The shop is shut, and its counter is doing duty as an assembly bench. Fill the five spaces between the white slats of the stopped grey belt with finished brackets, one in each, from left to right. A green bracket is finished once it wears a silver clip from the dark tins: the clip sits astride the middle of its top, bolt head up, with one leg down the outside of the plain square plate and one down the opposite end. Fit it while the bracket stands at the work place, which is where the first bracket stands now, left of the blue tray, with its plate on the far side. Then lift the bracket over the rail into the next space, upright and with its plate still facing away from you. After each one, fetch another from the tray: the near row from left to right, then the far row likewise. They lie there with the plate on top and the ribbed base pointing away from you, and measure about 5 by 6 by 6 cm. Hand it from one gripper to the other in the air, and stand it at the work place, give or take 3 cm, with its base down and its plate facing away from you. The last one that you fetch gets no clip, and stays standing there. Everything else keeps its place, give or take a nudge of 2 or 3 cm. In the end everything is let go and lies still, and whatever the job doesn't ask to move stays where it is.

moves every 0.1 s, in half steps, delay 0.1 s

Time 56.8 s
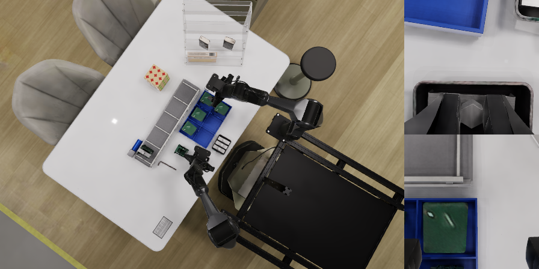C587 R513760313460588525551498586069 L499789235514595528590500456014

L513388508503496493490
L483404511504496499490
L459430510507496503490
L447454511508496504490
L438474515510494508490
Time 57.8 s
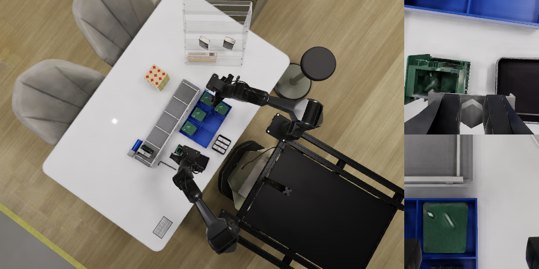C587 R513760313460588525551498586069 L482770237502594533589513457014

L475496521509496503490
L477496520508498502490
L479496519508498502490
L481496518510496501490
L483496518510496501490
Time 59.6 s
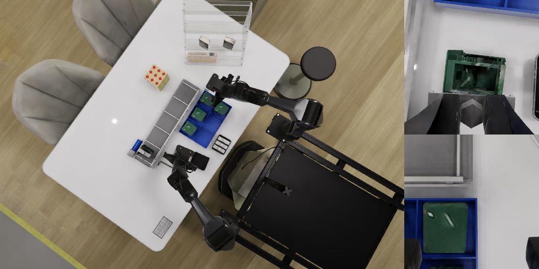C587 R513760313460588525551498586069 L474771238496593536588520458014

L503496508
L503496508
L503496508
L503496508
L504496507
L504496507
L504496507
L504496507
L504496507
L504498507
L504498507
L503498505
L502498503
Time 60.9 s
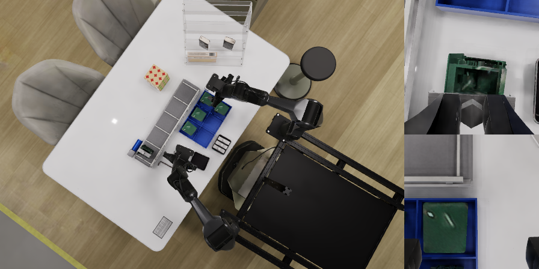C587 R513760313460588525551498586069 L474770239497593537589520458014

L502498503
L502500503
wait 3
L511506509498506501490
L520510516497514502490
L519520514497514502490
L517526511497514502490
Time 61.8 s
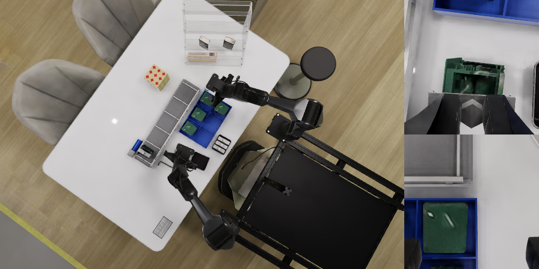C587 R513760313460588525551498586069 L475771241498593537588519456014

L509526506498508501490
L507526503
L501518502
L497510502
L496506501
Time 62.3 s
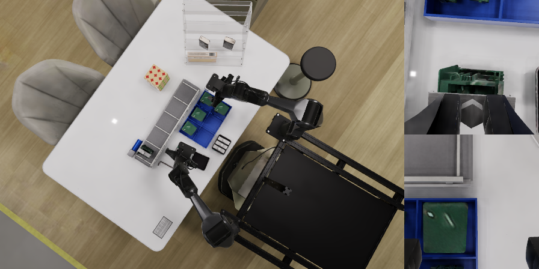C587 R513760313460588525551498586069 L476775242499593537586520453014

L494502502
L494502499496502493490
L495506496493500486490
L498508494490500481490
L501510494489500476490
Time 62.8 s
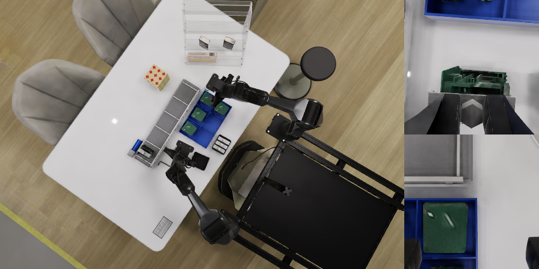C587 R513760313460588525551498586069 L474776243502594535586515452014

L504508495490500478490
L507504496491500479490
L508500494493500486523
L508498494496500491523
L510496493498500494516
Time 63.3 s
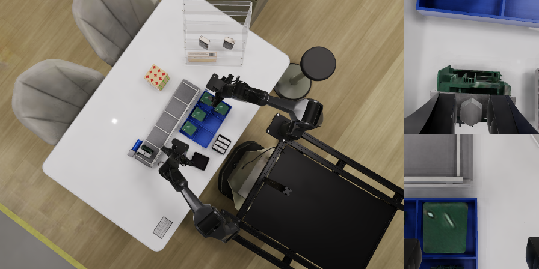C587 R513760313460588525551498586069 L473778243512595530588504452026

L510496493497500495500
L512496492497502495500
L512498492497502495500
L511498491
L509470492503500501500
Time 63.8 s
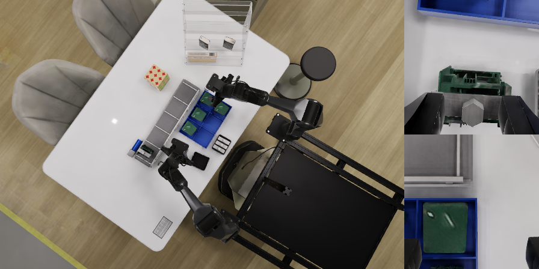C587 R513760313460588525551498586069 L473778244513594530588503453035

L509442492506496506500
L510442493509484506500
L512456497509472506500
L513480494507462503500
L512498492504456499500
L512502492506454498533
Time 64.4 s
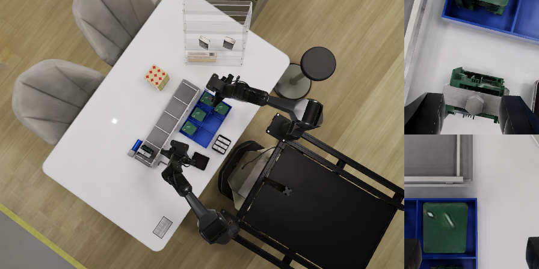C587 R513760313460588525551498586069 L473770244504593537595509469035

L507502493507454500533
L506500494508454502519
L504498492508454502500
L504498492508456502500
L503498493508456502500
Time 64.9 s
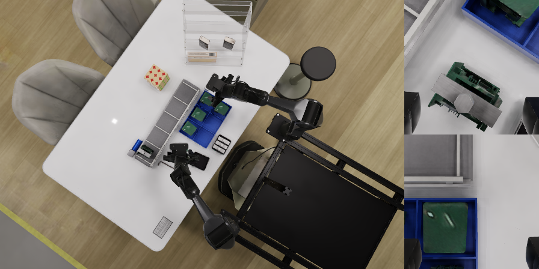C587 R513760313460588525551498586069 L475772243492591540600508502067

L501498494508456504500
L501498494508456504500
L501496494508456504500
L498496494508456504500
L498496494509458506500
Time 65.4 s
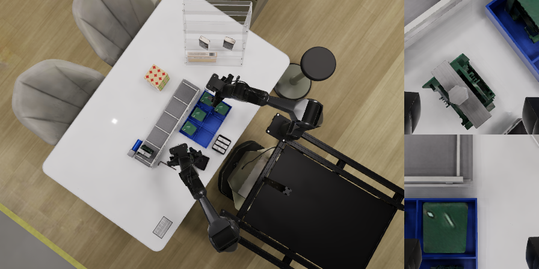C587 R513760313460588525551498586069 L476772242479590539593507535067

L498496494509458506500
L499498491507458507500
L500498488504458507500
L498500487504458507500
L497500485503458508500
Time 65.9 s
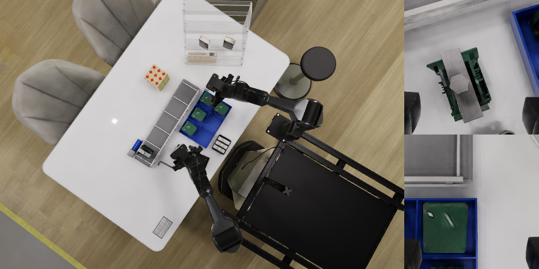C587 R513760313460588525551498586069 L477773241467588534576504564067

L496502483500458507500
L495504484500460507500
L491502487498466508500
L489500491498474508500
L487498492495486511500
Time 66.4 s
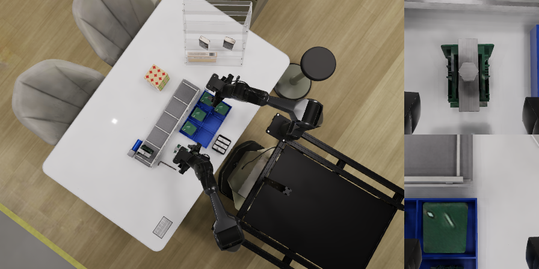C587 R513760313460588525551498586069 L479773240459587525553500585067

L486496493493496512500
L486496493493502512500
L486496493493504512500
L487496494492506513500
L487496494492506513500
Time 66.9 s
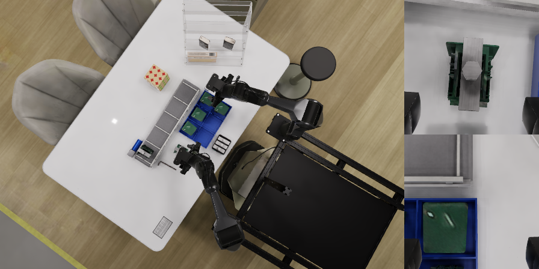C587 R513760313460588525551498586069 L479773239457587524547499588067

L487498494492506513500
L486498493492506513500
L486498493492506513500
L486498493491506511500
L486498493492506510500
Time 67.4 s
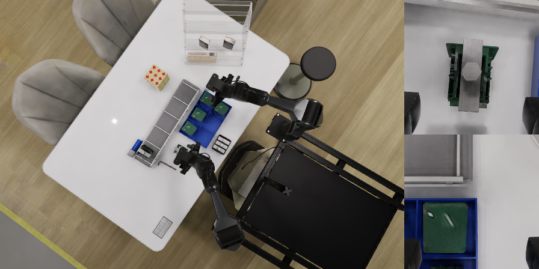C587 R513760313460588525551498586069 L479773240457587524547499588067

L487498492492506510500
L487498492492506510500
L474516498493508512500
L462536501493510512500
L457548504493510512500
L458554501492510510500
L463548503492510510500
L466542506494508509500
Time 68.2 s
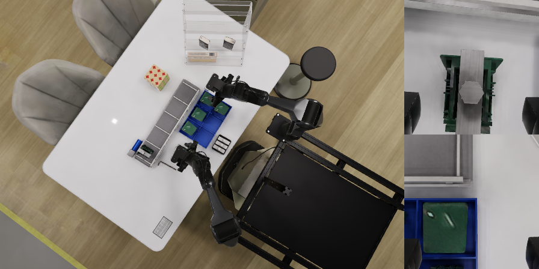C587 R513760313460588525551498586069 L475780242457587525548499588067

L467534505495508511500
L468528507495508511500
L476514504495508511500
L481502500495508511500
L484492498495508511468
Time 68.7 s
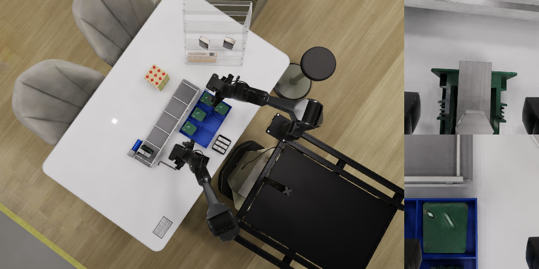C587 R513760313460588525551498586069 L472788243458587524549499587067

L484490498498508511468
L484490498496508512481
L486490497495508511486
L486492497495506511486
L488490496495508511486
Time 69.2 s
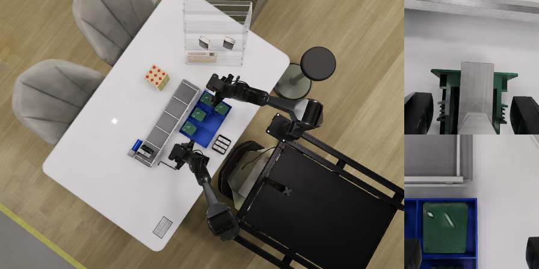C587 R513760313460588525551498586069 L471788243457587524549499587050

L488468493495506511490
L487444492495504511490
L484412494495504511490
L479384497498506511490
L462402508496508512490
L450432511495510511490
L446460512493510512490
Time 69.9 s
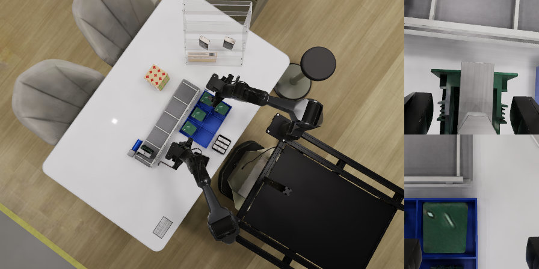C587 R513760313460588525551498586069 L469774245457587525549499587050

L451476509492510510490
L462484504492508510490
L466482503493508512490
L469480504496508512490
L469478504496506512490
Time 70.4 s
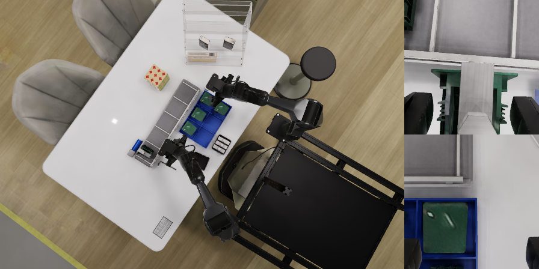C587 R513760313460588525551498586069 L463773248458587525551501586050

L469476504496506512490
L469476504496506512490
L469476504496506512490
L471476500498506511490
L476476497498506511490
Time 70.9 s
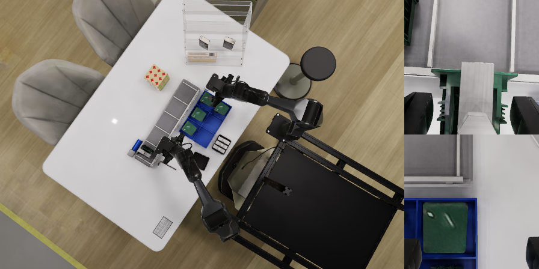C587 R513760313460588525551498586069 L459773251458587525552501585050

L482476495498504511490
L485476495498504511490
L485476495498504511490
L485476495498504511490
L485476495498504511490
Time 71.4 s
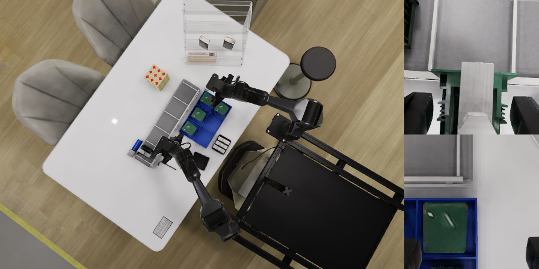C587 R513760313460588525551498586069 L458773251458587525553501585050

L487476494498504511490
L487476494499504513490
L485476495499504513490
L487476494499506513490
L487476494499506513490
L487476494497506514490
L485476495499506513490
L467472505499506513490
L449468517499506513490
L426462530500504514490
L416462532500504514490
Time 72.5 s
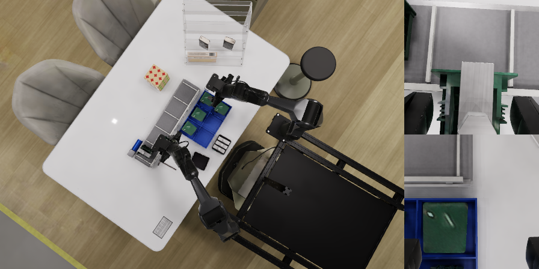C587 R513760313460588525551498586069 L455773253458587525553501585050

L426462525500504514490
L431468522499504513490
L432472524500504514490
L446488516500504514490
L463500505501504516490
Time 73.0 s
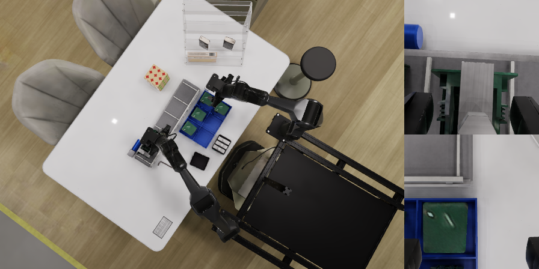C587 R513760313460588525551498586069 L442774261458587526554501584050

L476498499501502516490
L480488499504504517490
L480482499501504516490
L482478498501504516490
L481470496501502516490
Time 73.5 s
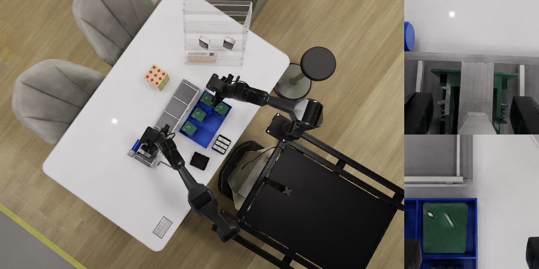C587 R513760313460588525551498586069 L441782262458587526554501584050

L481466496501502516490
L482466495501504516514
L484466494501504516514
L484466494500504514510
L484462494500504514500
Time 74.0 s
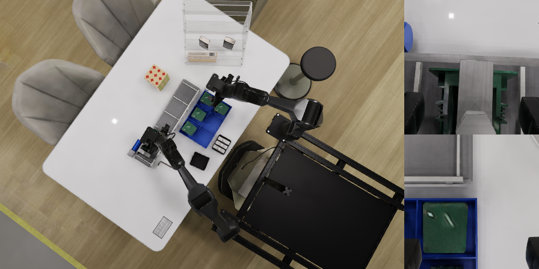C587 R513760313460588525551498586069 L441783262458587526554501584062

L482458495501502516500
L482458495501502516500
L497436488500504514500
L511416481498504516500
L525396472498504516500
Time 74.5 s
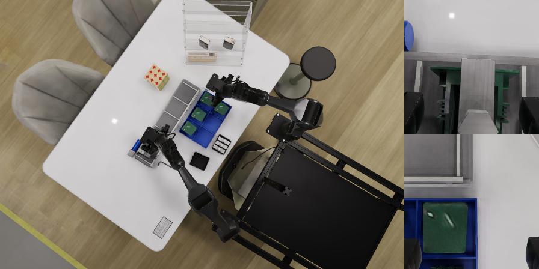C587 R513760313460588525551498586069 L441782261458587526554501584062

L533382466498504516500
L523404473499504513500
R506510484498500497500 L516418456499510513500
R512520468497500495500 L511426437498514511500
R513518470497500495500 L508440447498514511500
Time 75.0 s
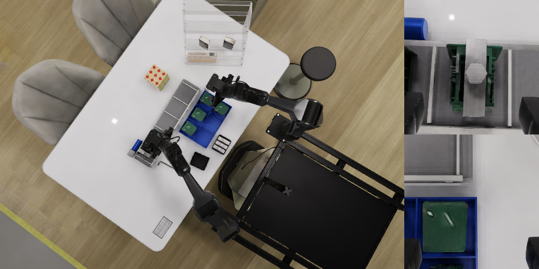C587 R514761313461589525551498586069 L448769256458587527555501583062

R520520461496500493500 L501446440500520512517
R526524456494500494500 L502458427498526511517
R531526456494500494500 L501466422498528511509
R530528454494500492500 L503468424498528511500
R527526458496500493500 L502470434498524511500
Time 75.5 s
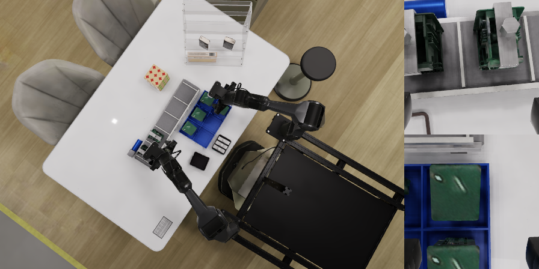C587 R519767305467592521552499586069 L451763243463588531566501575079

R525524462496500493500 L502474441497522509500
R524520467497500495500 L501478451498520508500
R516512477 L499482465498514508500
R514510481498500497500 L498486472498512508500
R513510484 L498488475498510508500
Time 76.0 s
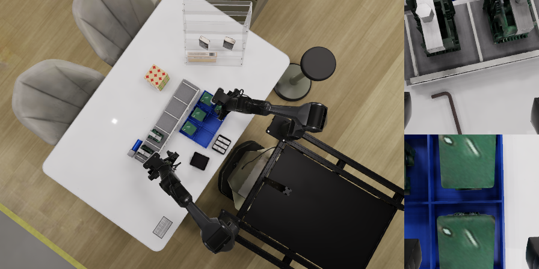C587 R523771299470593519552500585069 L452761233468588535575501567079

R513510484499500496500 L500490474497510507500
R511510483 L499488477497508507500
R510508486499500496500 L499490477499508506500
R513510487 L501492476498508504500
R513510487498500494500 L502494474498508504500
